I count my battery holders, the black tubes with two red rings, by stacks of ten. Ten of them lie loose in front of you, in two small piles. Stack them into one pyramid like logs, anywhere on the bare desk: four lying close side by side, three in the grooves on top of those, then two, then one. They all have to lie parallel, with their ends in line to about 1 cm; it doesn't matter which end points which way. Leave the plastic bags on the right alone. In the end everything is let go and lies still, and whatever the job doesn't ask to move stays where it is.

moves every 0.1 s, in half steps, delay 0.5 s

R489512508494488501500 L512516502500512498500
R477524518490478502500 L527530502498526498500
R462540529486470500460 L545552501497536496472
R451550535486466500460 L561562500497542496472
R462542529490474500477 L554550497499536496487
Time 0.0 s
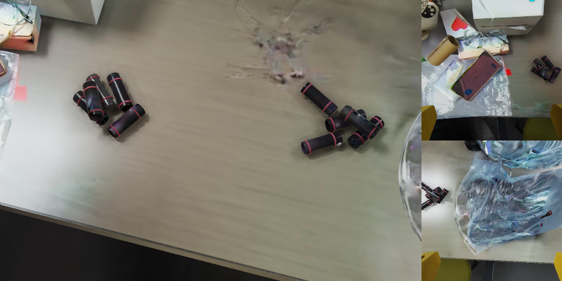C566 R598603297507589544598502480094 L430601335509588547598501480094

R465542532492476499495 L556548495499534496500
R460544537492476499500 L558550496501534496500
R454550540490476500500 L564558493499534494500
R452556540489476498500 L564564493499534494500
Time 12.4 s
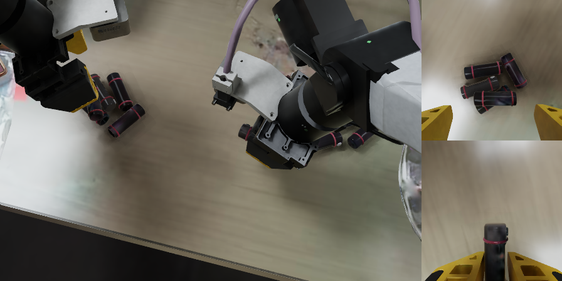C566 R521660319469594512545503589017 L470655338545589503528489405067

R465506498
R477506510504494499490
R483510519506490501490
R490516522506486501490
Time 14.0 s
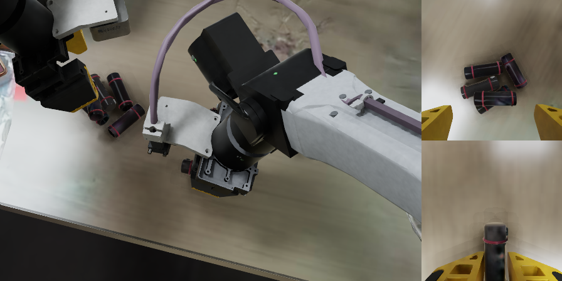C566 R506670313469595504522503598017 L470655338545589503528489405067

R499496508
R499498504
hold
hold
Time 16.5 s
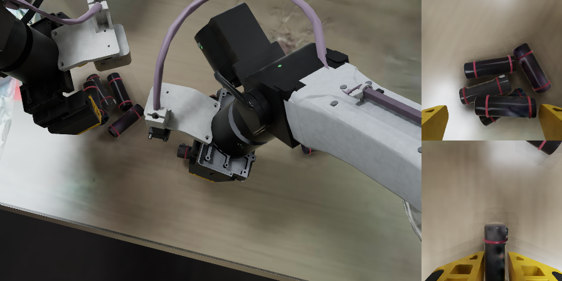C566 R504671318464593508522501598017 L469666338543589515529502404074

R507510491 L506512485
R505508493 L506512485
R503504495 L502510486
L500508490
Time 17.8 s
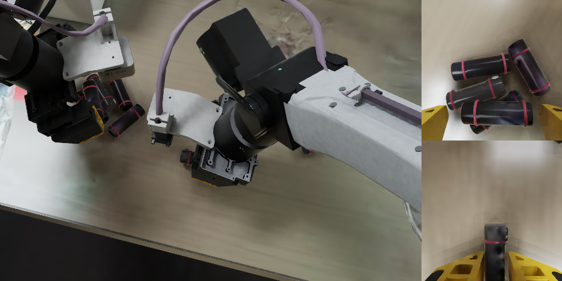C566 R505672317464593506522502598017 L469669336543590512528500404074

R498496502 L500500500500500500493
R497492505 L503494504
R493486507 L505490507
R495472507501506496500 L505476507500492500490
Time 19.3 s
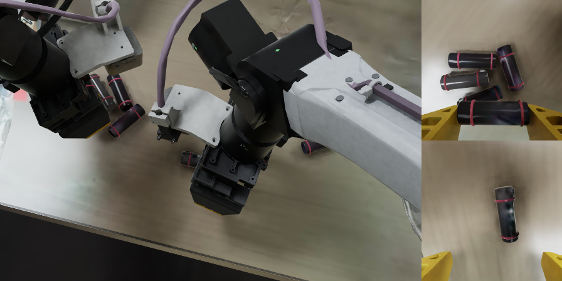C566 R512665313480598502537506593073 L471662331533593515548497412050

R557454535511506494500 L537488478504462497490
R552456534511506494500 L537490480504462499504
R556456531509506492500 L544492474504462499500
R569456535509508492500 L559496464502460500490
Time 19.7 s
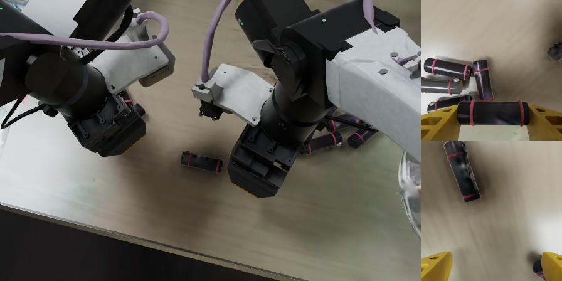C566 R526663317487599500548506587073 L482661324526594520562499422050

R558460533509506492500 L547490480504464499490
R562464532507508491500 L552486485506458497490
R570466533504510489500 L558486482506452497504
R560472532504508489500 L553486489505460495500
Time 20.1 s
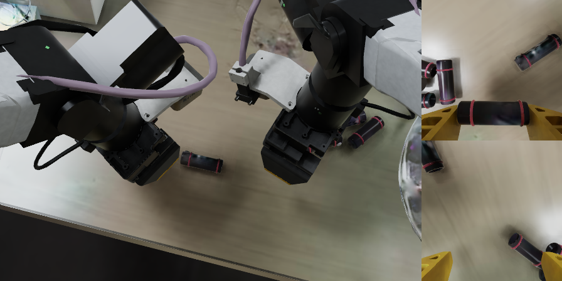C566 R534662320490599499552506585073 L488661317523595522570499429050

R560480529502510488500 L536492506503454495490
R555490523496512487500 L524498520503450495490
R542494519496510488500 L520494521505460495490
R536494518496512487500 L518498521503460495504
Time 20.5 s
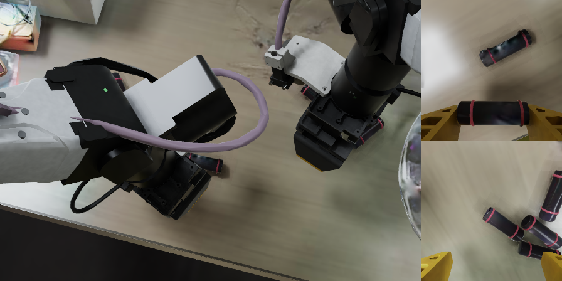C566 R544659323493600499557505582073 L495664308516596522579501438050

R529492515495514485500 L516500524503458495500
R527502516495518485500 L519506529503458495490
R527512516495520485500 L515508532503462495490
R522510510494518487500 L515500530505472495490
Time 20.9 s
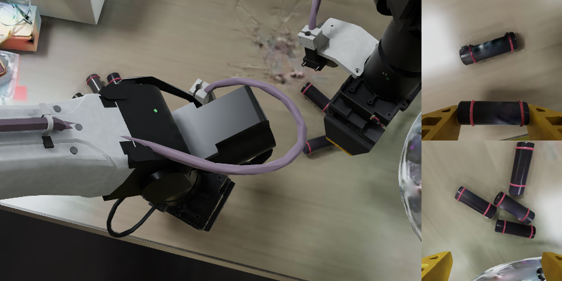C566 R553657326496600499562503578073 L500666306510597523589502454050

R518510509494516487500 L514490526507480493504
R514508510496516487500 L516482526507486493500
R512508508496516487500 L516480526507490493490
R510510509496516488500 L516480526509492492490
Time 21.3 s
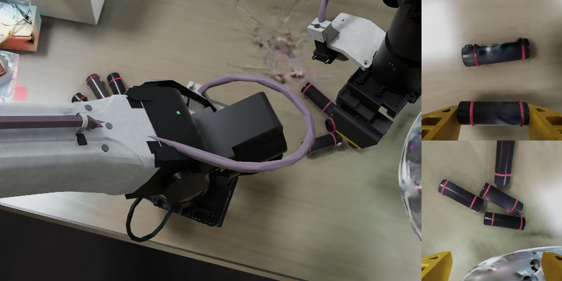C566 R556657328501600495566503575073 L500670306505597522595503469050

R508512509498514488500 L512482524507492495490
R505512507498512490500 L510486521507494495504
R505506507498508490500 L505490515506494497500
R505500507501506492500 L502496510502498500490
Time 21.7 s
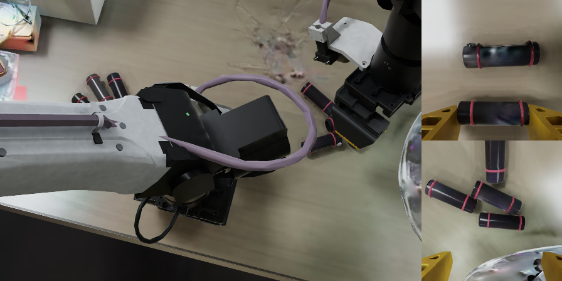C566 R557660328504599490571504571073 L500672307503598521597503475050

R505496507501504494500 L503496506
R505494507501504494500
R503494508501502494500 L498504498500500502504
R503494508501502494500 L497504496
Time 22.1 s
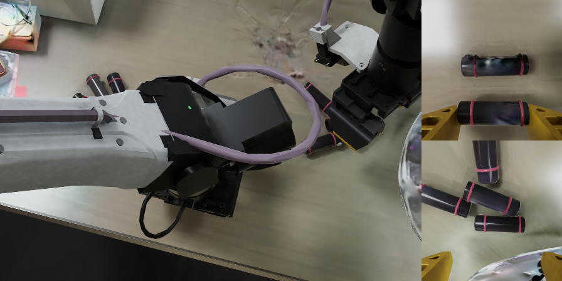C566 R558663328506599487575504566073 L502670309504597524598501478050

R503498506 L497504496500500500490
L497502496
L497502496498500500504
L497502496
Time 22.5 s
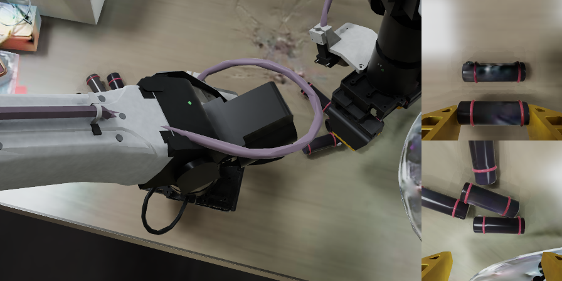C566 R558663328507599487576503565073 L503669310505597525598500479050

L497502496498500500490
L497502496
L497502496498500500504
L497502496
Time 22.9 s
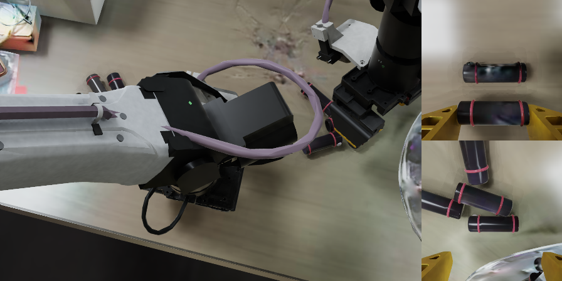C566 R559663329509599487577501564073 L502669310505597525598501479050

L497502496498500500490
L497502496
R499510496 L499508496498500500504
R499520492 L499514494
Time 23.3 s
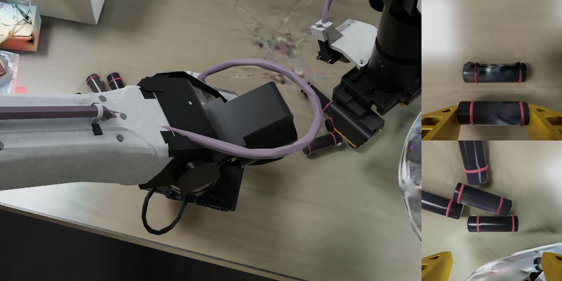C566 R559663329510599487577501564073 L502669310505597525598501479050

R500530490 L499518494500498500490
R500534488 L499522496
R500532488 L500520498498498502504
R500532490 L500518498
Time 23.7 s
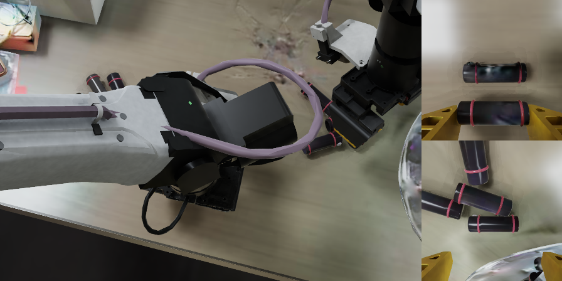C566 R559663329510599487577501564073 L502669310505597525598501479050

R502526489 L500514500500500502490
R502524489 L502510502
R502526489 L502508502500502500504
R502528489 L500508502
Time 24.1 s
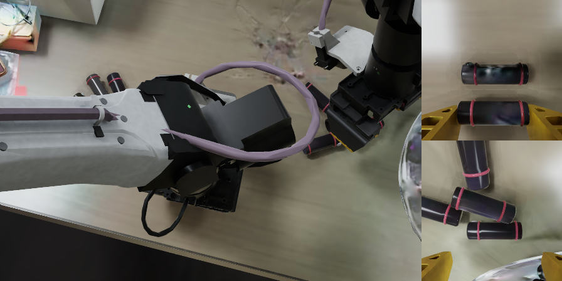C566 R559666328510599488576501564073 L502671310505597525598500480050

R503528491 L500508502500502502490
R501530492 L501508504
R501530494 L501508506500502500504
R503524491 L501506506
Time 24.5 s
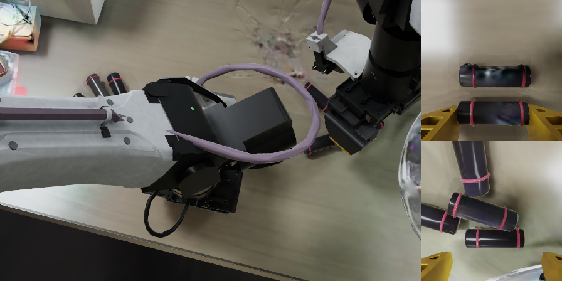C566 R559668328509599488576500564073 L503672310505597525598500481050

R502518489 L501506504500502500490
R502514489 L498506502
R502514489 L498506502500502502504
R502514489 L498506502
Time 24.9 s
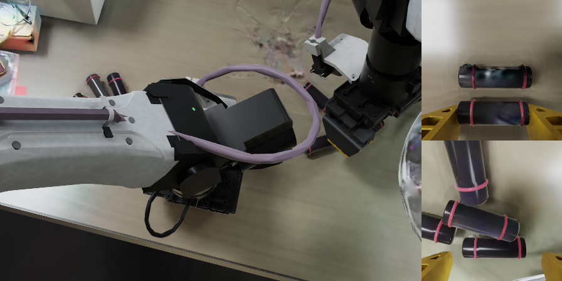C566 R559671329509599488576500564073 L503672310504597525598501481050

R503512491 L498506502500502502490
R501508492
R502504498 L498502500500502500504
hold
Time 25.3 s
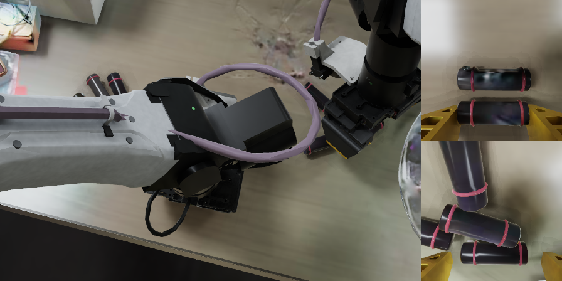C566 R559671329510599488576501564073 L503672310505597525598500481050

L498500500500500500490
hold
L502498500500500500504
R500500500500500500470 L502498500500500500535
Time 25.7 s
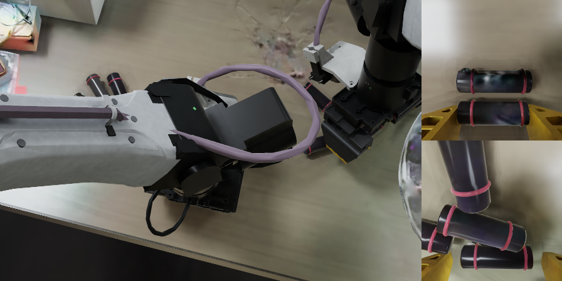C566 R559673327510599486576501564073 L503673311505597525598500480050

R500500500500500500470 L502498500500500500534
R500500500502500500485 L502498500500500500518
R500500500500500500493
R500498498500500500493
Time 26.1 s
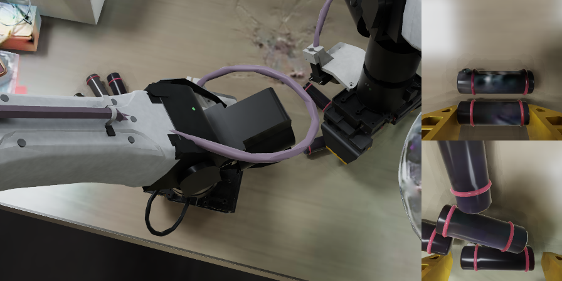C566 R559673327510599486576501564073 L503673311504597525598501480050

R500498500500500500493
R501494504 L504492501
R499488508 L509488505
R498476511505508503490 L513474508498492498500
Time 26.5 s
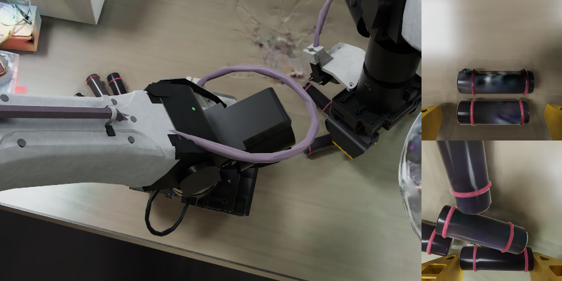C566 R559673327510599487576501564050 L503673311504597525598501480084

R497462517507514505490 L520460511495484497500
R495438517513528508490 L520442511491470495500
R493416521518540511490 L520430509487458494500
R475420510522542512490 L502440522487452492500
R458424503524540512490 L486454535486448490500
R437442486522536512490 L461472545487452492490
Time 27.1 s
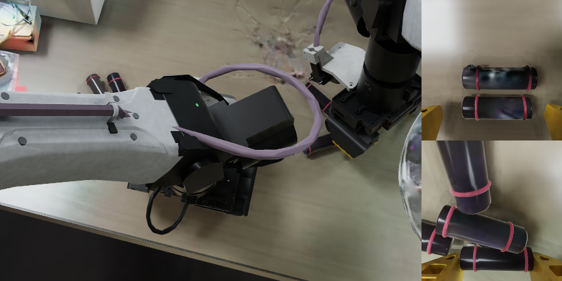C566 R559673327510599486577501564050 L502672310501597523598503481084

R420462469516532511490 L452476551486456490490
R423472466512526510490 L459478543490466489495
R423472466512526508490 L463474543492470489500
R424468468513526508490 L466472540492472489500
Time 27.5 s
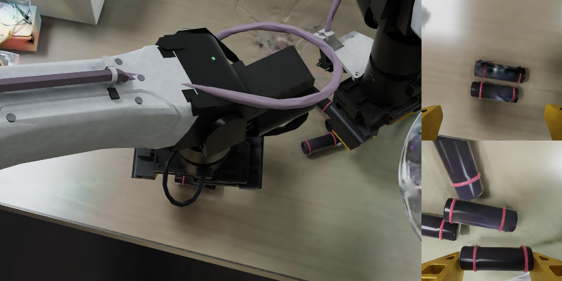C566 R558667327507599489586500551050 L502662313497599517600504499084

R417468463513526508490 L463470545494470487500
R439468476512522508490 L477472534498478488500
R441470475512522508490 L484476525496480488500
R435472472512522508490 L490474522496478488500
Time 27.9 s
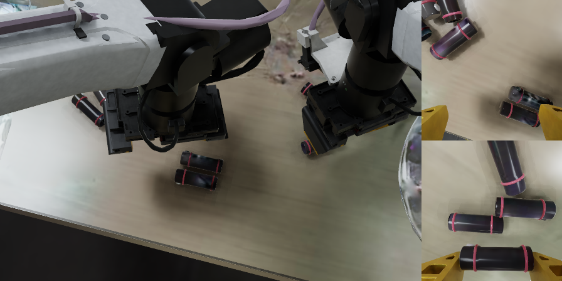C566 R548665323504600495592498540050 L492661320494599508598505521074

R423472466513524506490 L486476527496474487500
R435470472511520506490 L490480524498478488500
R439472474513522506490 L498488514496476490500
R435472472513524506490 L506494509494474489500
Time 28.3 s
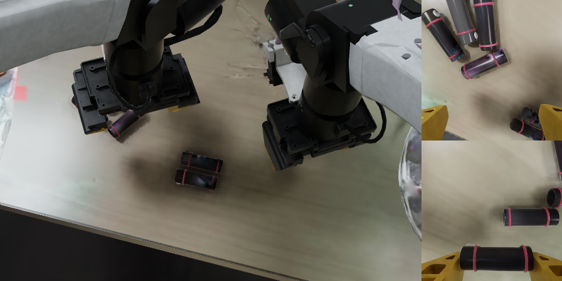C566 R535664317503600499595498531050 L484660327495600501594505534074

R428472468515526506490 L506502509492470489500
R443472477513520506490 L505502507494476491500
R448474480515524504490 L509508505492472491500
R442474479515526504490 L511512502492468489500
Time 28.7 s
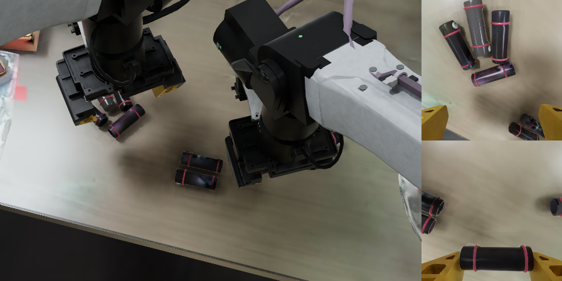C566 R524664311501600502597498524050 L480659330498600498589503545074

R444474481517526503490 L508514501490468489500
R438478484517528505490 L506520499490468491500
R446480493519530505490 L503526493488470492500
R458480503517526503490 L503524491489476494500
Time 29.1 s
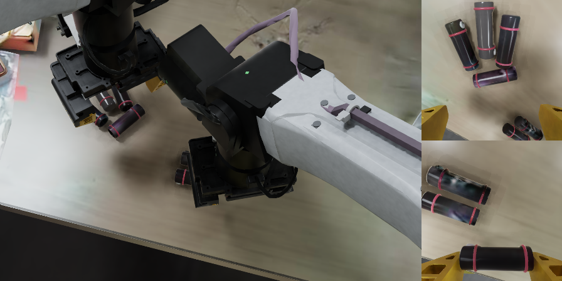C566 R514664305501600505599498516050 L479659330501600495584502554074

R469490511517528503490 L500518490491484497500
R479504520519530503490 L503510491493490497500
R487514520518532501490 L501508494496492499500
R498518514514528498490 L501508494496494499500
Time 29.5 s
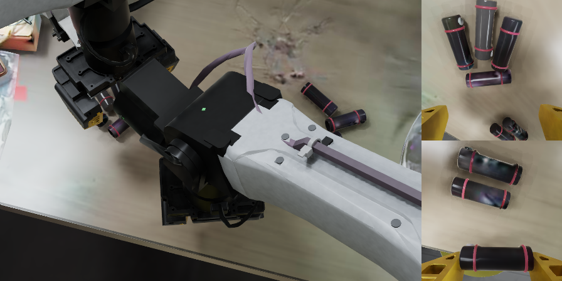C566 R506664299502600509600497507050 L480661332506600493576500564074

R506522509509524494490 L499508494496494499500
R506520511509520494490 L499506496
R504518512507516495490 L500504498
R506516511507514495490
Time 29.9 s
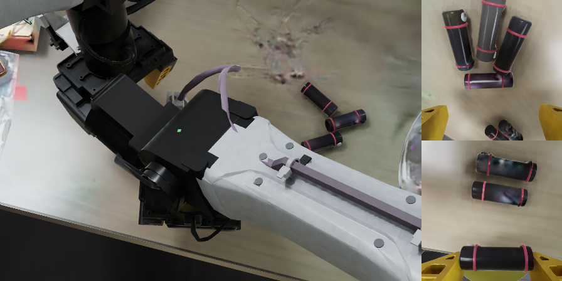C566 R501664300501598518600500493050 L481662331508599491572500569074

R504516513507512495490
R504512510505508495490
R503506508506506497490
R503502506504504497490
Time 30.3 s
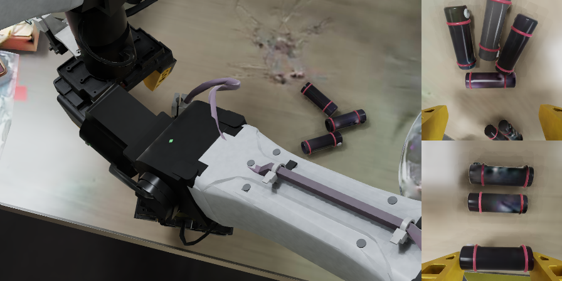C566 R501667301504598520599500484050 L481663331509599490570501571074

R503500506
R503500506
R503500506
R501500504
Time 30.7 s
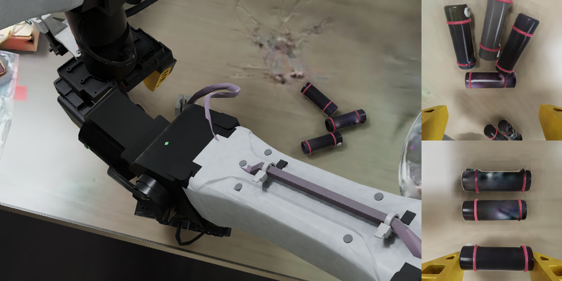C566 R501669302506597522598499479050 L481663330509599489570501571074

hold
hold
R498496502
R498496502
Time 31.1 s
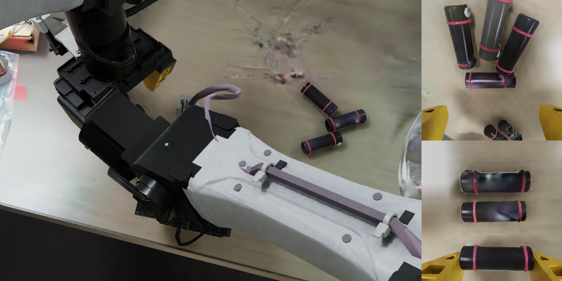C566 R502669302506597523598499478050 L481663330509599489570501571074

R496496501
R496496501
R496502501502498502490 L497512496502502500500
R496508501502496502490 L497522492
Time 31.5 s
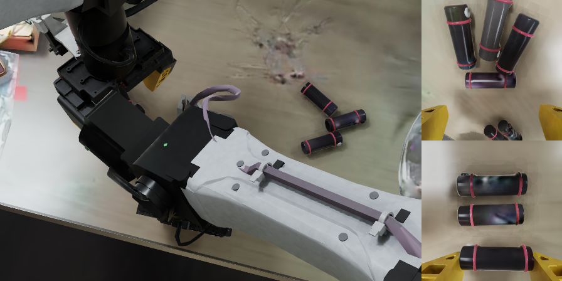C566 R502670303508597523597498477050 L481663330509599489570501571074

R498512500 L494526491
R502516500 L497522494
R506520497 L500520498
R508522499 L499520496
R510520496497496496490 L499514496
R512518498497496496490 L500512498
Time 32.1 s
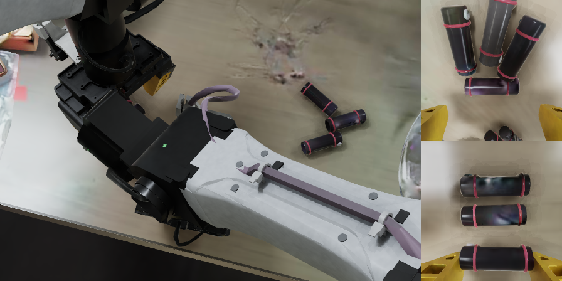C566 R501669303507597524597499478050 L480666330509599490570501571074

R512516498 L502512500
R512516498 L500512498
R510516498 L500514498
R512516500 L502514500
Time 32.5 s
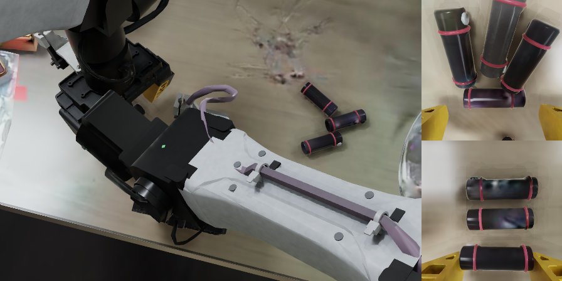C566 R501670304506597525597500478050 L480670329509599490570501571074

R510516500 L502514502
R510512500 L502508500
R508510501 L502504500
R508508501
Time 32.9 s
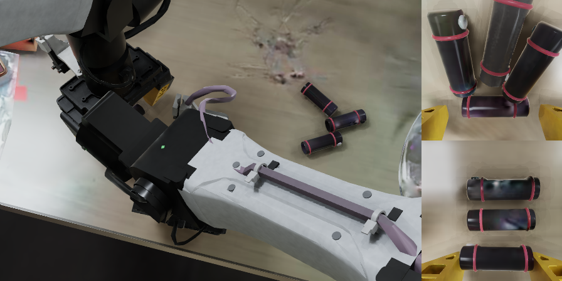C566 R501671304506597525598500478050 L480672330509599490570501571074

R508508501
R508508501
R508508501
R506504501
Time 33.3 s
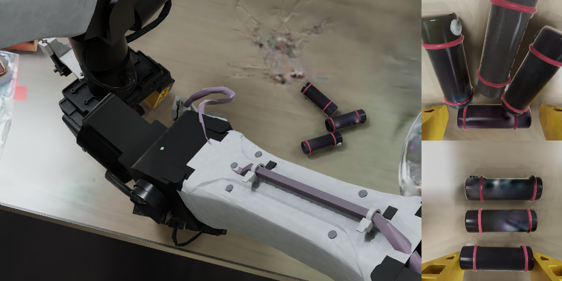C566 R501672304506597525598499479050 L480674330509599490570501571074

R504502499
hold
hold
hold
hold
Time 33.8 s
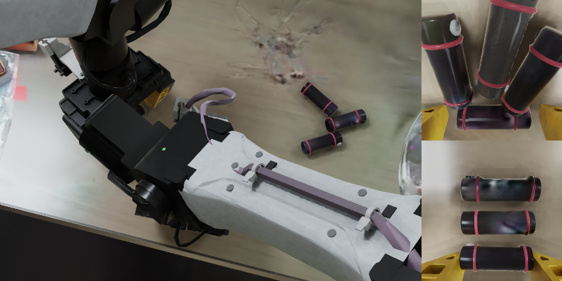C566 R501672304507597524598498480050 L480674330509599490570501571074

R498498500500500500534 L502500500500502500469
R498498500500500500534 L500500500500502500469
R498498500500500500520 L500498500500502500485
L500498500500500500493
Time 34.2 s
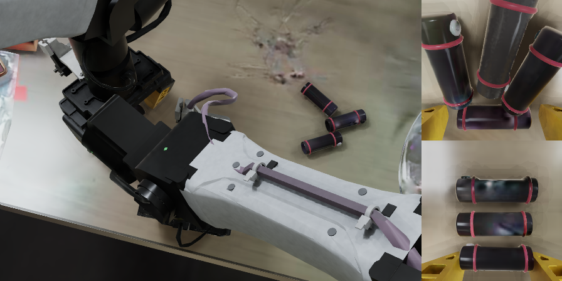C566 R502673304507597524598498480050 L480674330509599490570501571074

L500498500500500500493
L500498500500500500493
R494494503 L503494504
R493488505 L505488507
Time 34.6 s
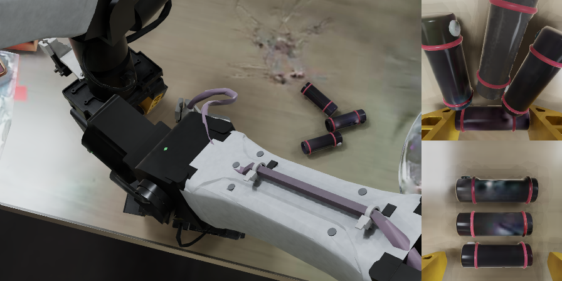C566 R502673304507597524598498480083 L480674330509599490570501571050

R491474508 L508474511502508502490
R489460510 L508460513507514503490
R493440505 L506440511513528504504
R498426500 L499426506517540507500
R523430514501494508500 L503432506521540507490
R544432531502488512500 L509440515527538502490
